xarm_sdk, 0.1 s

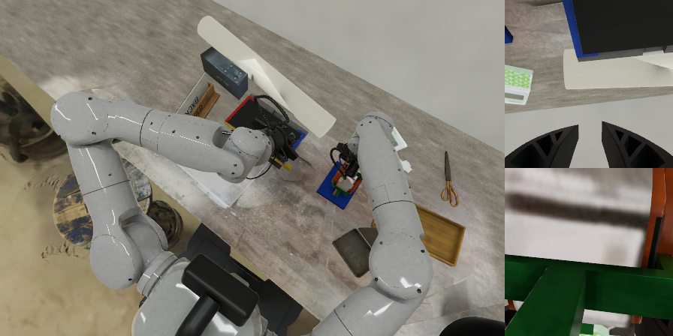R 587 -121 100, 18 -12 -98, 0 99 -13, 52. L 476 101 250, 73 -9 -67, 16 99 5, 27. Camera 119 -26 954, 28 20 -94, 57 -82 0
right.set_servo_cartesian([587.3, -121.1, 100.3, -172.6, 10.1, -178.6])
right.set_gripper_position(489)
left.set_servo_cartesian([476.3, 100.6, 249.5, 176.0, 47.6, 167.9])
left.set_gripper_position(251)

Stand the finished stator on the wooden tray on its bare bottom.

right.set_servo_cartesian([593.0, -121.1, 117.2, -173.0, 10.4, -179.2])
right.set_gripper_position(848)
left.set_servo_cartesian([476.3, 100.8, 249.5, 176.1, 47.6, 168.0])
left.set_gripper_position(250)
